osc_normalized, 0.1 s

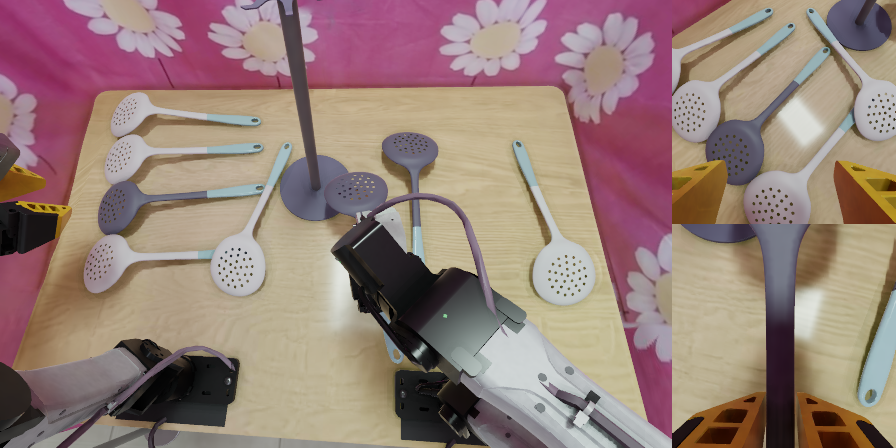R 176 -90 94, 39 14 -91, 26 -96 -3, 15. L 223 349 224, 52 -40 -75, -61 -79 0, 60. Camera 64 -47 614, 34 5 -94, 6 -100 -3

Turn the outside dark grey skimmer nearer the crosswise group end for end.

[0.091, 0.056, -0.008, -0.004, 0.000, -0.074, 0.80, 0.000, 0.000, 0.000, 0.000, 0.000, 0.000, -0.28]
